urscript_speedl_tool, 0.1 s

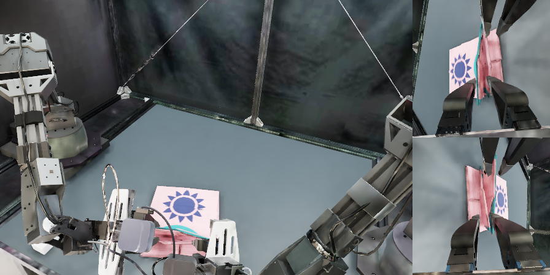R -11 518 347, -49 55 68, 6 -75 66, 17. L -99 508 381, 66 61 44, -5 62 -79, 17. Camera 588, 1 57 82, 100 -2 0

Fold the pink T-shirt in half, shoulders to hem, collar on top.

speedl(in_tool([-0.001, -0.001, -0.027, 0.02, 0.02, 0.02]), a=5) # right
rq_move(75) # right
speedl(in_tool([-0.003, 0.006, -0.029, 0.02, -0.03, -0.03]), a=5) # left
rq_move(77) # left
